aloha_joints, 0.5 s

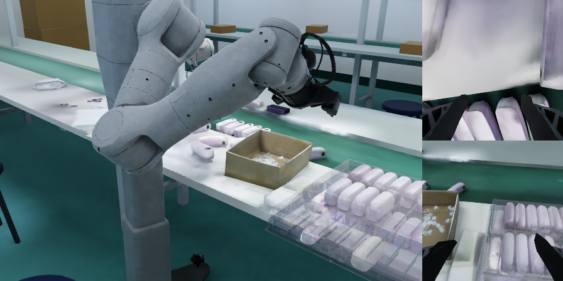R joints -132 -63 168 -130 15 48 83, 252 -403 287, 74 30 -60, 38 -92 1, 82. L joints -19 -22 49 -111 44 -32 -28, 369 235 74, 17 -24 -96, 3 97 -23, 57. Camera -390 -1051 557, 46 81 -36, 87 -50 0
[-0.330, -0.385, 0.860, -1.939, 0.766, -0.557, -0.487, 0.70, -2.300, -1.102, 2.928, -2.262, 0.264, 0.843, 1.442, 1.00]

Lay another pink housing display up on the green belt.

[-0.148, -1.111, 0.713, -2.222, 0.564, -0.074, -1.353, 0.70, -2.300, -1.102, 2.928, -2.262, 0.264, 0.843, 1.442, 1.00]
